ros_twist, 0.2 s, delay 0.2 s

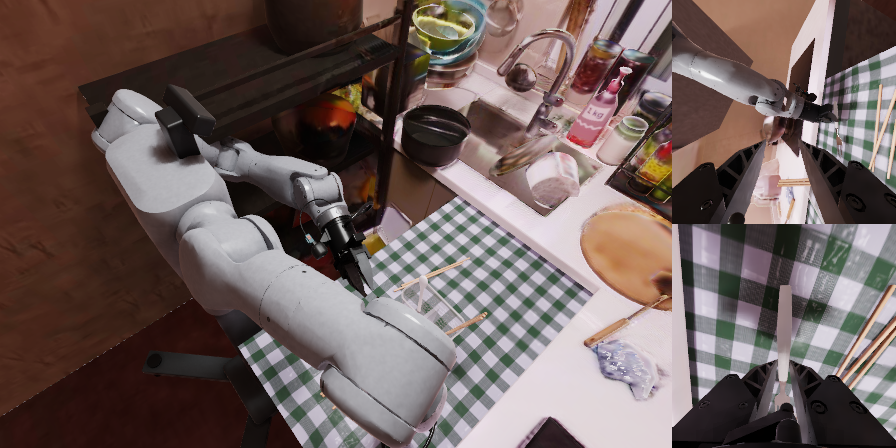R 168 -468 47, 16 5 -99, -27 96 0, 13. L 214 -284 292, -22 -95 -20, -16 24 -96, 39. Camera -65 -520 966, 39 48 -79, 78 -63 0

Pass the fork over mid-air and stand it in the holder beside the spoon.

right_twist: {linear: {x: 0.003, y: 0.026, z: 0.154}, angular: {x: 0.05, y: 0.14, z: -0.70}}
right_gripper: {position: 0.000}
left_twist: {linear: {x: 0.000, y: 0.000, z: 0.000}, angular: {x: 0.00, y: 0.00, z: 0.00}}
left_gripper: {position: 0.040}
